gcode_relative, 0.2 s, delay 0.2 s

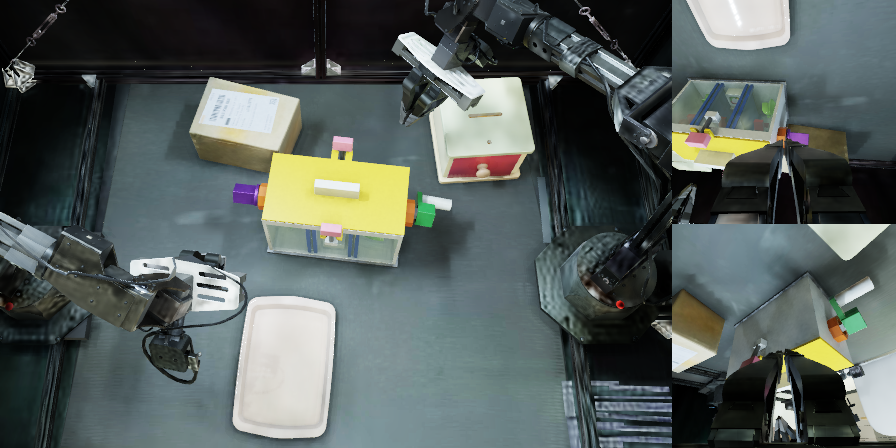R 220 -141 195, -35 35 -87, -74 -67 3, 0. L -17 138 203, 48 -23 -85, 19 97 -15, 0. Camera -308 -24 1066, 37 0 -93, 0 -100 0

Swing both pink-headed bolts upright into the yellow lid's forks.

T1 G91 G1 X-1.6 Y24.1 Z-12.9 A2.4 B-1.0 C8.8 S0.0
